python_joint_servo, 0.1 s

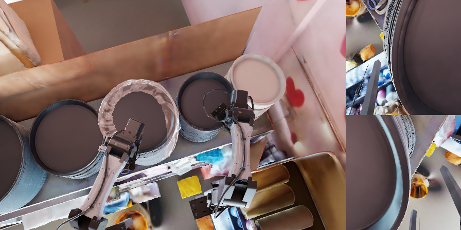R joints -26 93 82 -70 -4 38, 298 -381 419, 17 -1 -99, -88 -45 -15, 98. L joints -40 109 110 -85 -4 -100, 297 17 454, 12 -1 -99, 87 -49 11, 98. Camera 95 -90 1545, 26 -8 -96, -29 -96 0
right.servo_j([-0.450, 1.630, 1.434, -1.219, -0.063, 0.665])
right.gripper.move(0.098)
left.servo_j([-0.700, 1.911, 1.919, -1.478, -0.071, -1.754])
left.gripper.move(0.098)

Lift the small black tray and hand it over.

right.servo_j([-0.452, 1.653, 1.353, -1.115, -0.054, 0.707])
left.servo_j([-0.715, 1.979, 1.869, -1.425, -0.039, -1.922])
